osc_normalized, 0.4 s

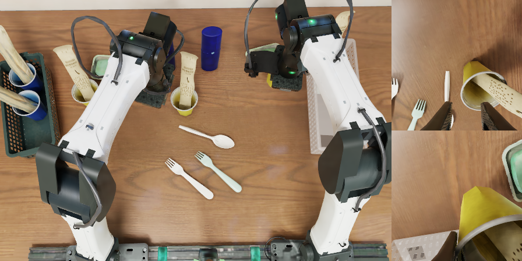R 419 -188 155, 11 -2 -99, 98 -17 11, 5. L 382 116 169, 13 -3 -99, 94 -32 13, 25. Camera 41 30 900, 32 0 -95, -2 -100 0

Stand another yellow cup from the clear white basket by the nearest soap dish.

[0.041, 0.208, -0.252, 0.032, 0.028, 0.079, 1.00, -0.043, -0.245, -0.164, -0.023, 0.039, 0.147, 0.44]
